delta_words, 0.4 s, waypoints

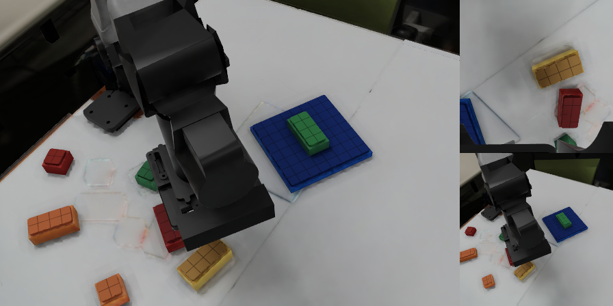R -103 532 380, -1 100 3, -94 0 -35, 54. Camera 605, -10 79 61, 99 12 0

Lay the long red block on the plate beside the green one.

R left 32 up 5 near 24 tipnear 1 ccw 1 tipright 1 close 1
